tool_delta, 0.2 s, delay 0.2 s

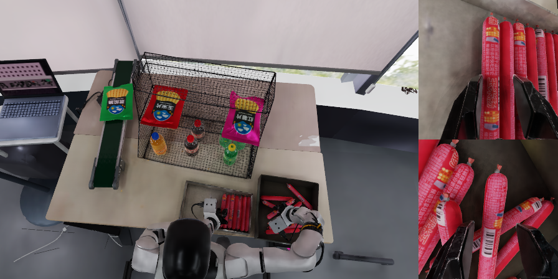R 291 1075 196, -24 93 28, -55 -37 75, 36. L 67 1086 205, 45 68 58, 87 -46 -14, 27. Camera 1113, 1 90 44, 100 -1 0

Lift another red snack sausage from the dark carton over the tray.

R499493512503499500483 L500507502501499500501
